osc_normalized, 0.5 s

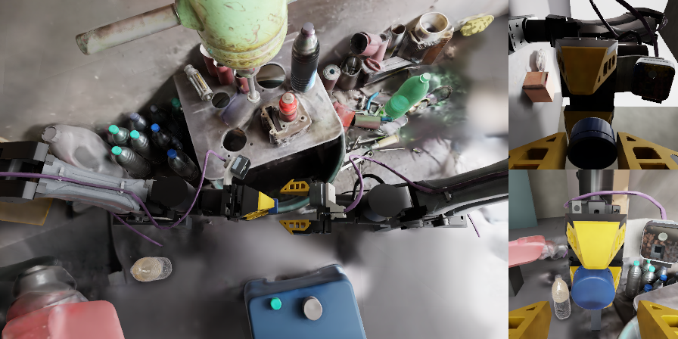R -22 -13 207, 4 100 -1, 100 -4 1, 54. L -18 21 211, -3 -100 1, 0 1 100, 29. Camera -126 -9 812, 29 10 -95, 2 -100 -9

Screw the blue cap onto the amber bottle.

[0.003, 0.056, -0.002, 0.000, 0.000, 0.000, -0.15, 0.000, 0.000, 0.000, 0.000, 0.000, 0.000, 0.60]
